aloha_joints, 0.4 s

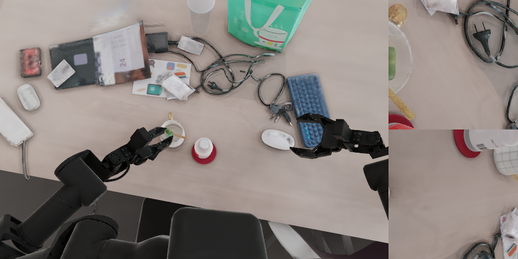R joints -17 -66 33 -90 -31 -2 63, 420 -243 115, 8 79 -61, 99 -10 0, 96. L joints 33 50 3 -143 34 44 -7, 336 168 105, 58 -50 -64, -66 -75 -1, 27. Camera 154 42 1155, 20 4 -98, 18 -98 0
[0.574, 0.873, 0.044, -2.499, 0.592, 0.767, -0.128, 0.25, -0.304, -1.145, 0.584, -1.570, -0.533, -0.039, 1.108, 0.89]

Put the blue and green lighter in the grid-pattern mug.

[0.581, 0.870, 0.042, -2.494, 0.586, 0.758, -0.127, 0.37, -0.304, -1.145, 0.584, -1.570, -0.533, -0.039, 1.108, 0.89]
